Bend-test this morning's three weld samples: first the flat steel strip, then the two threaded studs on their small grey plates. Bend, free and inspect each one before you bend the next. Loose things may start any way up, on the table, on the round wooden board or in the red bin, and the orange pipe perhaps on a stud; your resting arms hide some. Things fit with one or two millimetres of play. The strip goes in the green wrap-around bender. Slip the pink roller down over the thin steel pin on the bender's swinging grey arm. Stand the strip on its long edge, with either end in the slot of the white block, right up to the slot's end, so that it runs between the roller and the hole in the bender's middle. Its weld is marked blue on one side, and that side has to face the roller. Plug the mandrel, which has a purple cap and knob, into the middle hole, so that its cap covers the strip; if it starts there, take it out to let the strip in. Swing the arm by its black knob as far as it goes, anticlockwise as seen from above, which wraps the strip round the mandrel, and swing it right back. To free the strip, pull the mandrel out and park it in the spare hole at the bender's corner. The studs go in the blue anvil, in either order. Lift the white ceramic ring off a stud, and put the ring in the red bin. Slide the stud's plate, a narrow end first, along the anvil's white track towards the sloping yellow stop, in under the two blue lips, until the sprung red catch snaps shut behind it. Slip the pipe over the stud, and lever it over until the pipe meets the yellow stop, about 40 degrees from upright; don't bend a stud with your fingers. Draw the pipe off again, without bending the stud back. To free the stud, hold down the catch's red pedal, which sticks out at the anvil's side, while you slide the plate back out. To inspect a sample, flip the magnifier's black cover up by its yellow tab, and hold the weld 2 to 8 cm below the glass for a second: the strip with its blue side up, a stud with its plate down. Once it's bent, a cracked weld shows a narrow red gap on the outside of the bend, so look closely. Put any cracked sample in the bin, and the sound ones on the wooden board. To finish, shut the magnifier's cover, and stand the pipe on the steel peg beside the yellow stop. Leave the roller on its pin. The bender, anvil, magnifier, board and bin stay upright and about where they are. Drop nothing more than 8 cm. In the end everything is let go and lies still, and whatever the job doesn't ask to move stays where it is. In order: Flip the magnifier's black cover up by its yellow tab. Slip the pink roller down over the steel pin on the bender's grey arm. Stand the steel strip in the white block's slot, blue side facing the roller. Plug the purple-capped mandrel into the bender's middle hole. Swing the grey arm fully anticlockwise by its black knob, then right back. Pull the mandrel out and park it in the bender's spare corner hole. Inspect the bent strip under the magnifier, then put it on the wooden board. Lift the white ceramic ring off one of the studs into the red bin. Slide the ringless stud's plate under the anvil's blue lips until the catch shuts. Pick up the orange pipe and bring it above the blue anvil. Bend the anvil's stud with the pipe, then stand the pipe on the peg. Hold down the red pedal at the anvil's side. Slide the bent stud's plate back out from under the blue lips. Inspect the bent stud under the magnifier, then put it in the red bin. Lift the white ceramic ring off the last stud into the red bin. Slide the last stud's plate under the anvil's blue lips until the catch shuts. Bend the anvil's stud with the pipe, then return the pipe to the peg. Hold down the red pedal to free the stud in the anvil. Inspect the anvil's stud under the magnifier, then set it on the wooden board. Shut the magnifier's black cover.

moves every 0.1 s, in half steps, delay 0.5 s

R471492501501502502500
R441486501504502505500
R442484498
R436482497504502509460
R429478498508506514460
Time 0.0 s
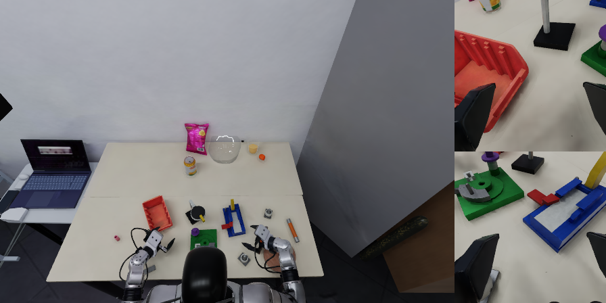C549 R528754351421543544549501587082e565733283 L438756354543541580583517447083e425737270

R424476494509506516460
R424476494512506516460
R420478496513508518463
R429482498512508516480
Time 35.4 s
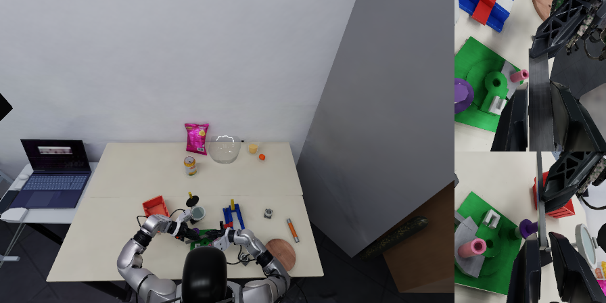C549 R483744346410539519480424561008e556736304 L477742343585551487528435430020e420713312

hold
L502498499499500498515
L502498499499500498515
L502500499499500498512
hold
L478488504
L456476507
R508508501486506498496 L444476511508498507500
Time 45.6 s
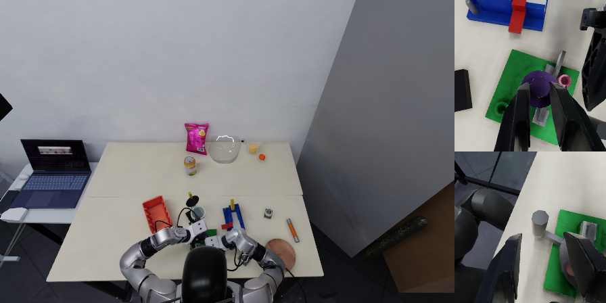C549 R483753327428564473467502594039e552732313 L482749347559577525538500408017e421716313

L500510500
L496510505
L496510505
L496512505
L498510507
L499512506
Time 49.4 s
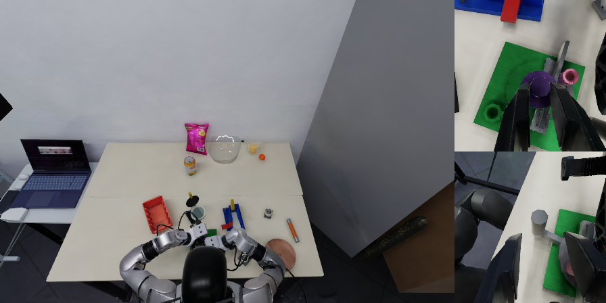C549 R483753327428564474467502594039e552732313 L482757346560576523537499407017e421719310

L496508498
L496506498
L496506498
R488514497 L496506498
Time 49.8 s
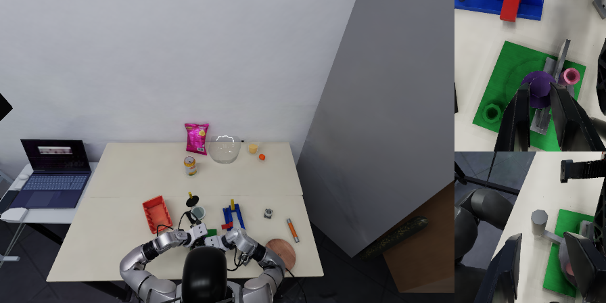C549 R483753327428564474467502594039e552732313 L482757346560576523537499407017e421719310

R475528493503502500500 L496506498
R471532494 L496506498
R475530493 L496506498
R480524493 L496506498
R484520492 L496506498
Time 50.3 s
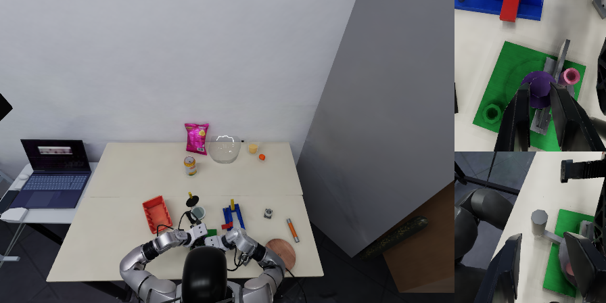C549 R483753327428564473467502594039e552732313 L482757346560576523536499407017e421719310

R491514494 L496506498
R498508497 L496506498
R500504497500498500460 L496506498
R499502496498498501460 L496506498
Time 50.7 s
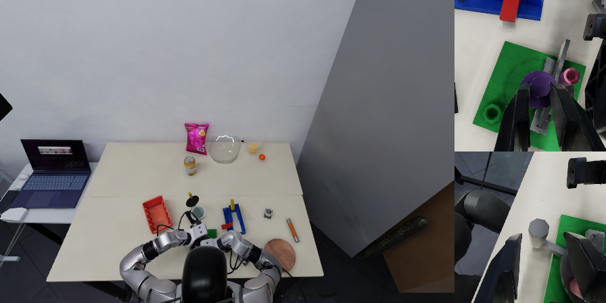C549 R478758326428564475468501595039e549735313 L482757346560576523536499407017e421719310

R499502498498500501475 L496506498
R500502500500502500483 L496508498
R500502500500502500483 L496506498
R500502500499500498483 L496506498
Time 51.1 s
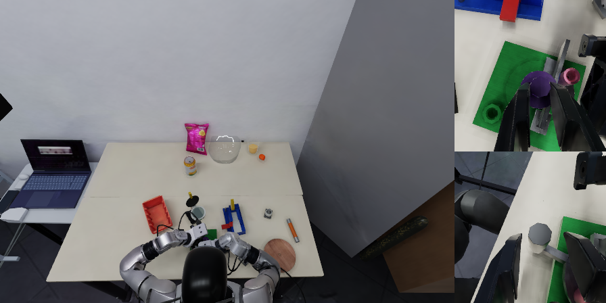C549 R477759325428565475468501595031e548735313 L482757346560576523536499407017e421719310

R523502501499506498490 L496506498
R544502500499512498490 L496506498
R561500505500518500490 L496506498
R562500514500520500490 L496506498
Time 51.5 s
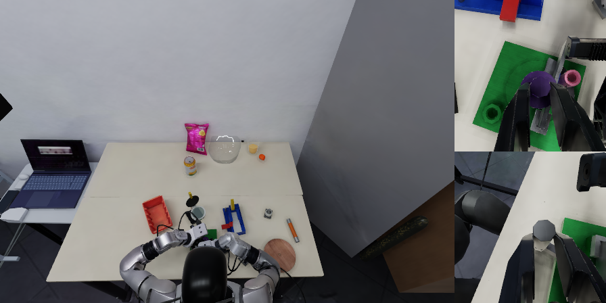C549 R477759325428564474467501595018e548735312 L482757346560576523536499407017e421719310

R562498527500520500490 L498506497
R560498535500520497490 L496506498
R556500546500522497490 L498506497
R550500555502524499490 L498506497
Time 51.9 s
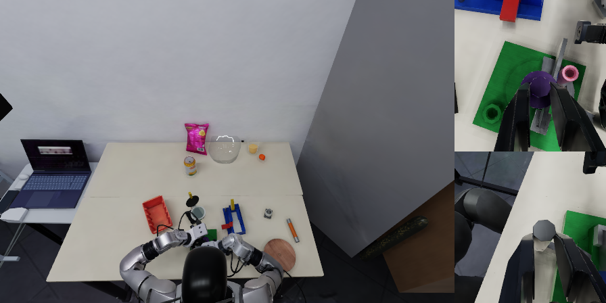C549 R482759324426564478472501596018e552735309 L482757346560576523537499407017e421719310

R544498564502524499490 L496506498
R540498575503526500490 L498504497
R531498584504528499490 L498506497
R522498591507530500490 L498506497
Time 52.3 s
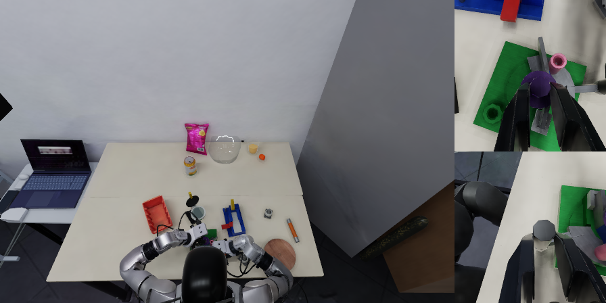C549 R492759327425564484480502598018e559734304 L482757346560576523536499407017e421719310

R508498588507530500490 L499504496
R496500580506524501490 L499504496
R486500555500516503490 L499504496
R483500542500512503490 L499504496
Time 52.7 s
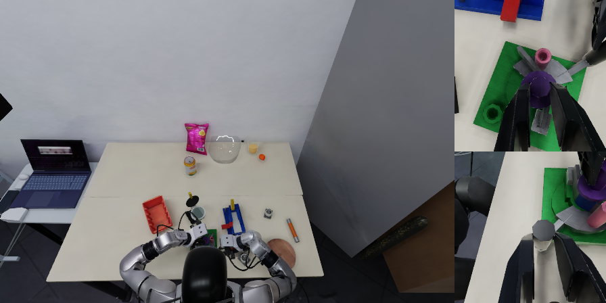C549 R499759335424564488489505599018e560732304 L482757346560576524537500407017e421719310

R482500533500510503490 L500504497
R481500531498508501490 L499504496
R484500519 L499504496
R488500514 L502504496
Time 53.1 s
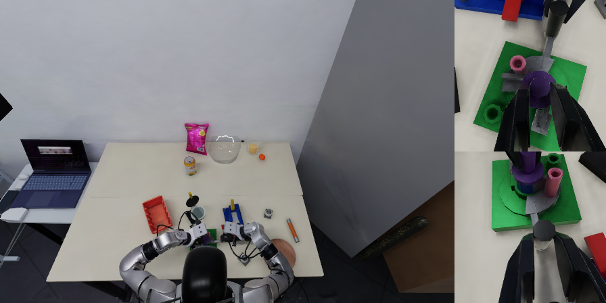C549 R501759349424565504506501600018e558731308 L482757346560576524537500407017e421719310

R490500507 L502504493497502500514
R492500506 L502504493497502500514
R501500482503494500490 L504502495497502500511
R513500453503486500490 L503498500
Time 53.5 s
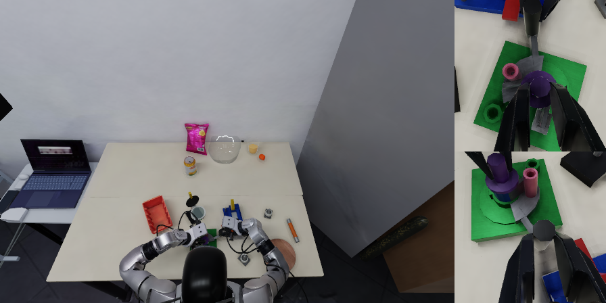C549 R499759355424565507511502599018e555731311 L482757347560576524537500407017e421719310

R507500425501478502490 L490484497
R501500410498474501490 L478468494
R494500428498478501490 L480466493
R477498428497476502490 L491464494505506489500
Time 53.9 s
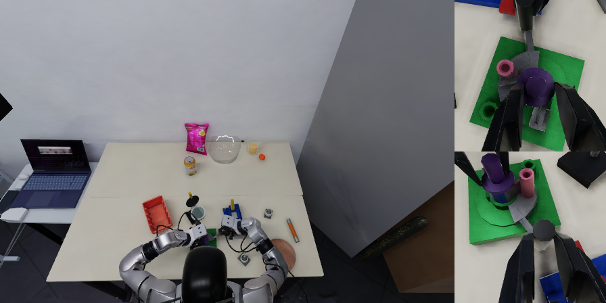C549 R499759356424565508512502599018e556731310 L481758346559578522537498407029e420718310

R464500424497476502490 L492466496505510484500
R465498432497478502490 L494468502508508484500
R452498438498478504490 L497472510513512481500
R444500447500480503490 L497478510514516475500
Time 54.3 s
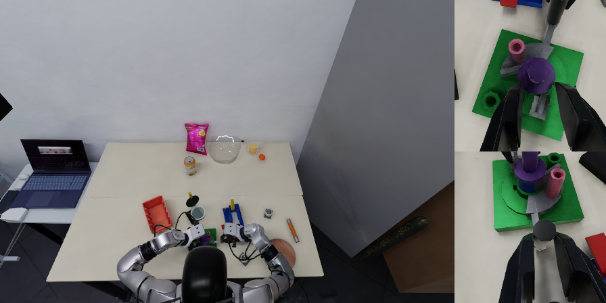C549 R501759344424566501501499600018e560732305 L477756345558579522537498407029e418716308

R452500458498484501490 L495480516515514479500
R450500472502484499490 L496478518515516479500
R447500479502484499490 L496480518515516479500
R444500481502484499490 L492486516512514479500
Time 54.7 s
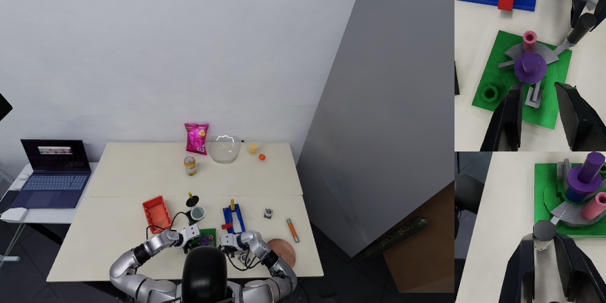C549 R496759333425565490488501599018e560732303 L476753342565574518532494406029e415714304

R467500489502490499490 L495484514512508486500
R472500496502490499490 L499484513511508487500
R473500500500490500490 L501486509509508489500
R471500501500490500490 L500488510509506489500
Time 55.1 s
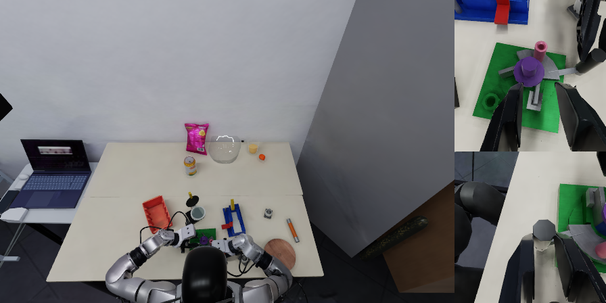C549 R488759327425564482478502598018e557734305 L475752343574565515524494403029e414714300

R478500501500492500490 L499490508509506491500
R481500501500494500490 L500488510509506491500
R484500502500494500490 L500488510509504491500
R484500502500494500490 L500490507507504492500
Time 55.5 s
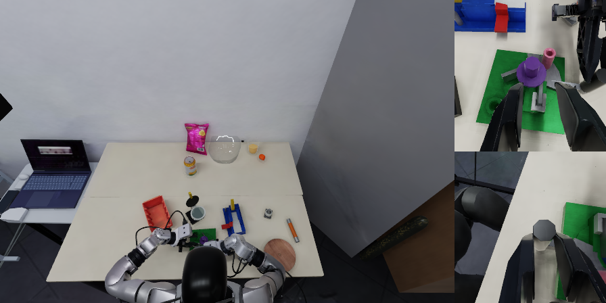C549 R481759325427565478472501596018e552735310 L474752344580558512518495402029e414716299

R484500502500494500490 L500490507507504492500
R486500501 L500488507508504494500
R493500500 L500488507506502495500
L500488507506502498500
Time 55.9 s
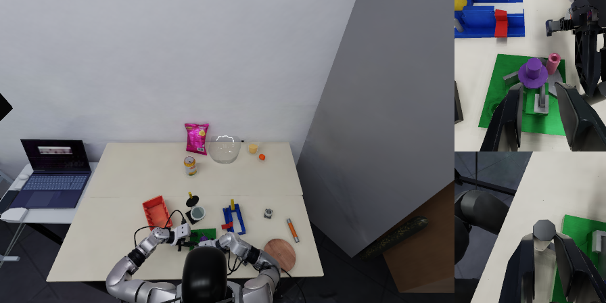C549 R477759325427564475468501595018e548735313 L474752344584554510515496401029e414717298

L502488506506502498500
L502488506506500498500
L502490506
L501494504
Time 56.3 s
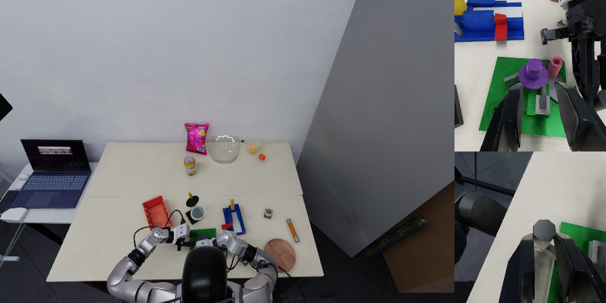C549 R474759326428564473466501594018e546735314 L474752345585551509513496401029e414718298

hold
hold
hold
hold
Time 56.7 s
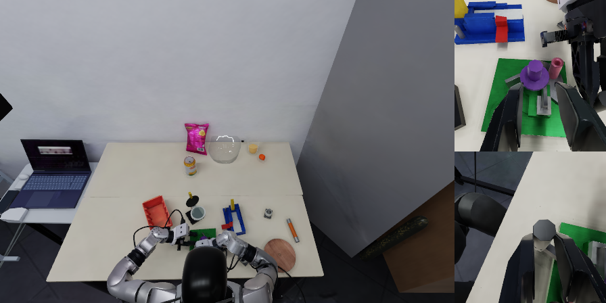C549 R474759326428564473466501594017e545735315 L474751345586551509512497401029e414718298

L515512504502500499500
L530524508503500498500
L535528507
L530528503
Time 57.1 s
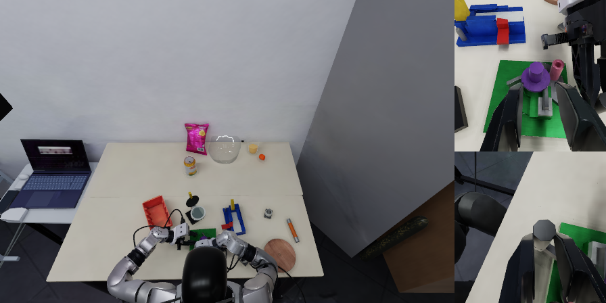C549 R474759326428564473466501594017e545735315 L474751345586550510512498401029e414719299

L523522501
L520520500
L512514499
L506510498
L500506497498500501471
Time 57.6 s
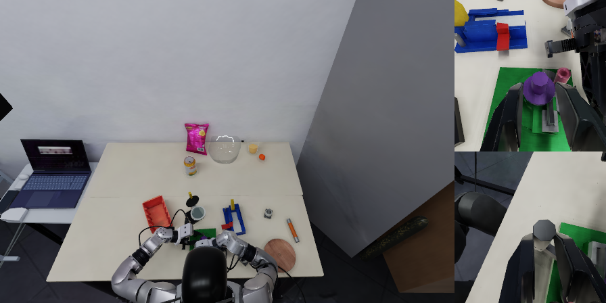C549 R474759326428564473466501594017e545735315 L479753347587548511512500401029e416722300

L500506497498500501471
R500500500500498500519 L503504498498500501484
R500500500500498500519 L503504498498500501484
R500500500500500500514 L500504497498500501484
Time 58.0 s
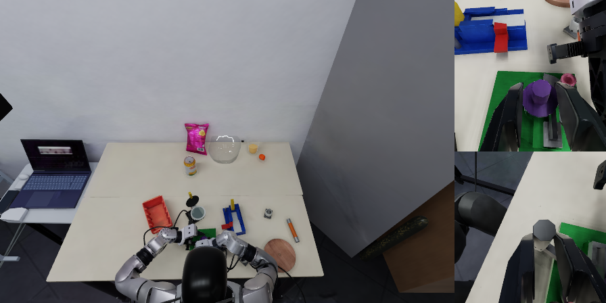C549 R474759326428564473466501594017e545735315 L482755347587549511513500401029e418724302

R498496504 L500504497
R511474509 L500504497
R524454512 L500504497
R534434512 L500490497
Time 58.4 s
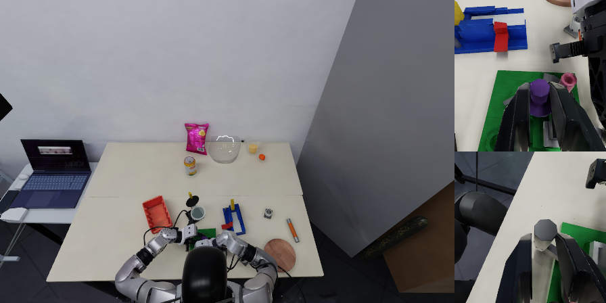C549 R474760326429564472465502594027e545735315 L482755347587549511513500401017e418724302

R537428513 L500474497
R530440510 L500470497
R526438508 L500462500
R529432509 L501458502
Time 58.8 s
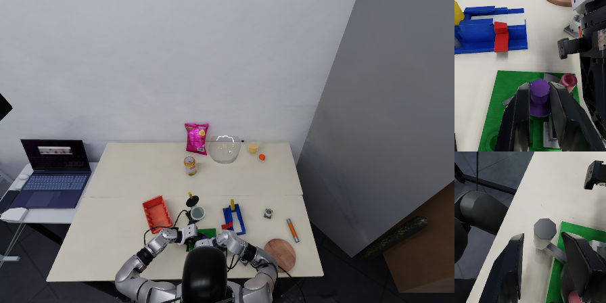C549 R475758326429565473465501594035e546734315 L482755347586549511513501401017e418724302

R533422511 L501454502
R523448508 L501466502
R512476503 L492462506498494494490
R504494502e511484502 L481456514497488492490
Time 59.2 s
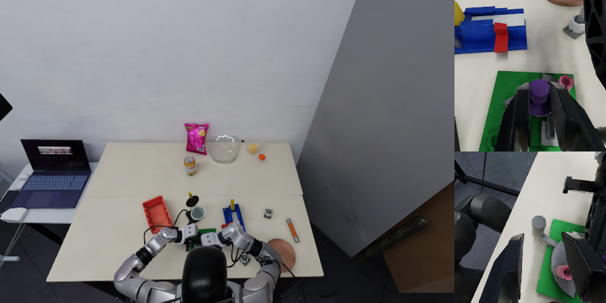C549 R481746329429565473465501594035e549729318 L482753347585551512513500401017e417722302

R504498505e513482501 L468466528499480491490
R502500503 L466484535501478492490
L466494538502478493490
L474490532504484495490
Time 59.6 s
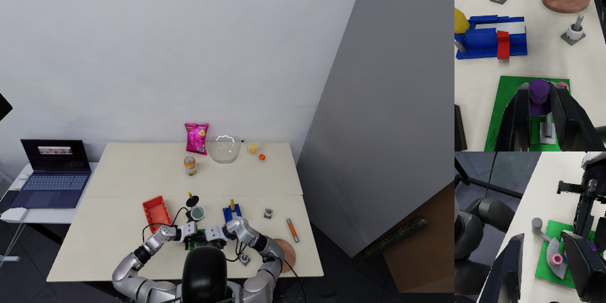C549 R485736330428564472465501593035e551723321 L481748347585551511514499401017e416719302

L478494528505486496490
L482498523504486499490
L485500521504488499490
L489498518504490499490
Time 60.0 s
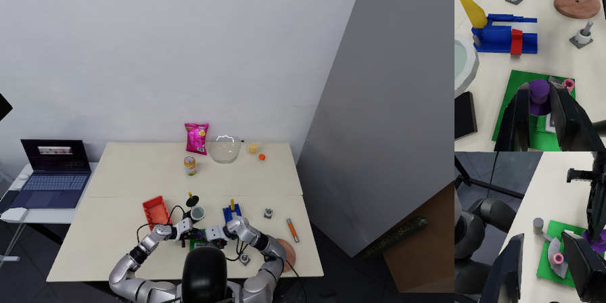C549 R485736330429564472464501593035e552721321 L476747351585549520525497403017e415718300

L486498518504490499490
Re506488501 L487498517506490501490
Re506488501 L489498518506490501490
L492496516506492501490
